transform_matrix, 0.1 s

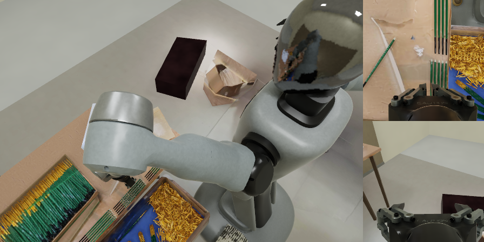R 304 -559 412, 71 40 -57, 50 -87 1, 101. L 303 406 244, 1 -1 -100, -100 -9 -1, 11. Camera -23 452 1163, 36 -37 -86, -72 -69 0
right matrix: 0.495 0.499 0.711 0.304 0.292 -0.867 0.405 -0.559 0.818 0.007 -0.575 0.412; gripper: 0.101
left matrix: 0.093 -0.996 0.006 0.303 -0.996 -0.093 -0.008 0.406 0.008 -0.005 -1.000 0.244; gripper: 0.011

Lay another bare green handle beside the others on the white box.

left matrix: 0.097 -0.995 0.002 0.299 -0.995 -0.097 -0.006 0.408 0.006 -0.002 -1.000 0.240; gripper: 0.010
